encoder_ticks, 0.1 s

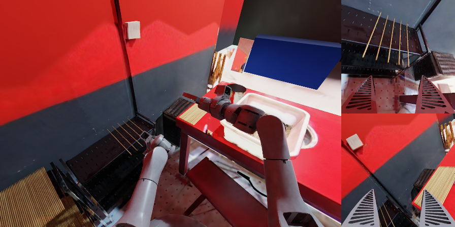R joints -44 -6 4 -120 55 -58 -19, 682 -99 237, 86 38 -33, 17 -83 -52, 119. L joints 49 -17 10 -87 -39 14 57, 602 148 -58, 60 26 -75, 71 -61 36, 118. Base. Camera 55 26 642, 78 0 -63, 0 -100 0
1550,1983,2091,684,2672,1383,1837,119,2600,1859,2157,1063,1600,2202,2692,118,0,0,2048

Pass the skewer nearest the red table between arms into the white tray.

1550,1983,2091,684,2672,1383,1837,119,2600,1859,2157,1062,1600,2202,2692,118,7,6,2043
